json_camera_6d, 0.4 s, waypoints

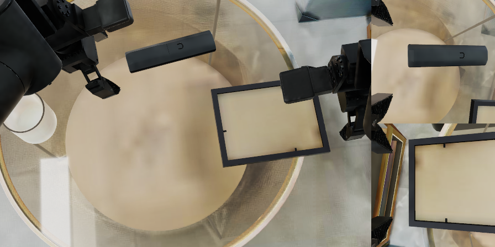R 288 -30 933, 9 24 97, -14 -96 25, 72. L -142 -110 956, 33 16 93, 25 93 -26, 73. Camera 920, 0 -26 -97
{"right": {"position": [0.288, -0.030, 0.933], "rotation": [-0.987, 0.155, 0.051, -0.137, -0.958, 0.254], "gripper": 0.072}, "left": {"position": [-0.142, -0.110, 0.956], "rotation": [0.909, -0.321, -0.268, 0.254, 0.933, -0.255], "gripper": 0.073}}

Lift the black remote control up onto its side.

{"right": {"position": [0.289, -0.030, 0.933], "rotation": [-0.986, 0.156, 0.051, -0.138, -0.957, 0.255], "gripper": 0.071}, "left": {"position": [-0.072, -0.140, 0.959], "rotation": [0.905, -0.312, -0.289, 0.269, 0.946, -0.180], "gripper": 0.073}}
